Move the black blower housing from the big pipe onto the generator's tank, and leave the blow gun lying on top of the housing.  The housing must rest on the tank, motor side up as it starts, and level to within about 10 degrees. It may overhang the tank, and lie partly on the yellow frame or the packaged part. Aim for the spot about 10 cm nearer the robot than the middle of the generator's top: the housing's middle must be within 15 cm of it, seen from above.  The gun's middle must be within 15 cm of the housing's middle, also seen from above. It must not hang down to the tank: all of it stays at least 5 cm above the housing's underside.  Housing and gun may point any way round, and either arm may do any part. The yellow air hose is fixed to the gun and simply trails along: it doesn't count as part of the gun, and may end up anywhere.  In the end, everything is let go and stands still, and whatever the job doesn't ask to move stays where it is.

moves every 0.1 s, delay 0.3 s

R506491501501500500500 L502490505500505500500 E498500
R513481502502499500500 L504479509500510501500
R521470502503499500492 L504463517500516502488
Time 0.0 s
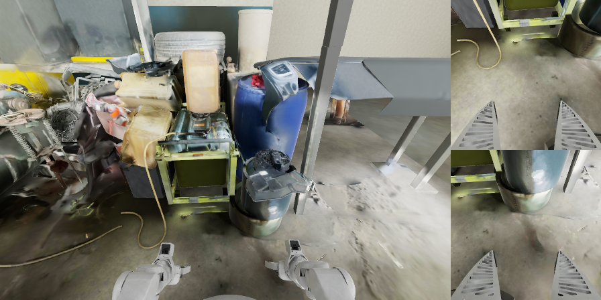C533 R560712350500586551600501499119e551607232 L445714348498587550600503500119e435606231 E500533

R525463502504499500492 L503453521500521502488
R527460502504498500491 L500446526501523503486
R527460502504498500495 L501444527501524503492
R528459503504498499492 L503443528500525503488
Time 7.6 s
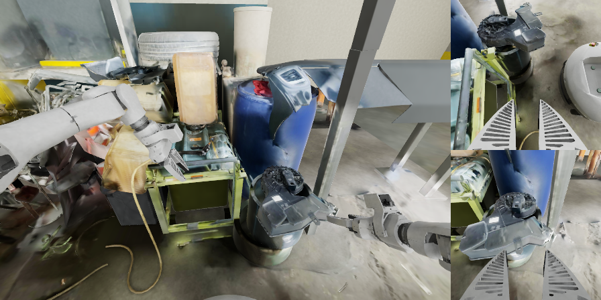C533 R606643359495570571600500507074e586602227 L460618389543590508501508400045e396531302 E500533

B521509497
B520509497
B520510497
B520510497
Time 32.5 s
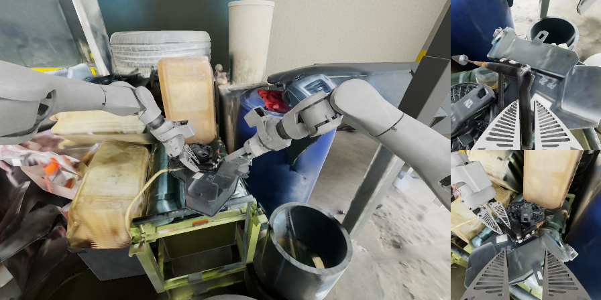C533 R508596393452569554575500567074e601563301 L471622404547588510505508400027e424511318 E500533

R502504497
R501503497
R501502498
R501502498
R501502498
R501502498
R501502498
R501502498
R501501499
R500501499
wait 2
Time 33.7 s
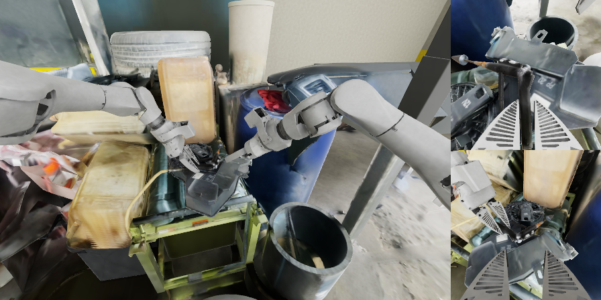C533 R508597392452570553574500567074e601563300 L471622404547588509505508400027e423511318 E500533

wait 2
L500501500
L500502500
L499502500
L499501501
L500501502
L500501502
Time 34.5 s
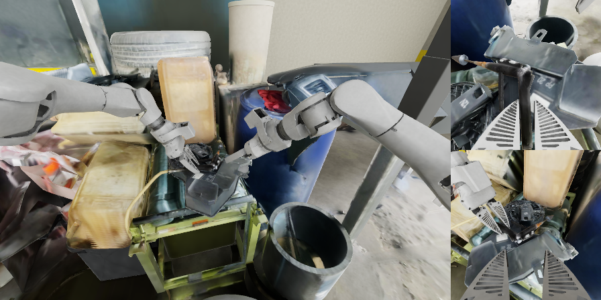C533 R508597392452570553574500567074e601563300 L471623403547588509505507400027e423511318 E500533

L500501502
hold
L500500502
L501500502
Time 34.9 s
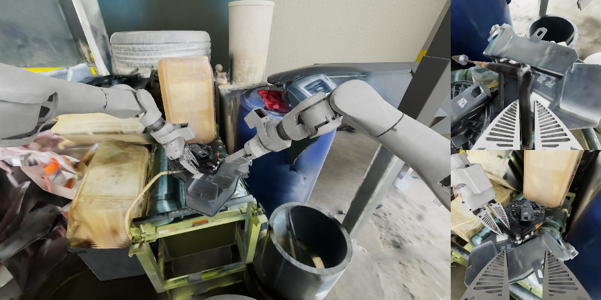C533 R508597392452570553574500567074e601563300 L470625403547588509505507400027e424512318 E500533

L501500502
L500500501
L500501501
L500502501
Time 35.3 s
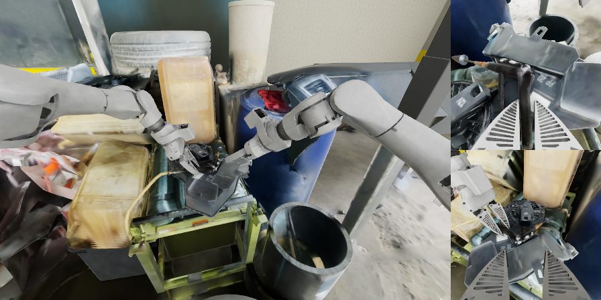C533 R508597392452570553574500567074e601563300 L470625403547588509505507400027e424512318 E500533

L500500500
hold
L500499500
L500498500
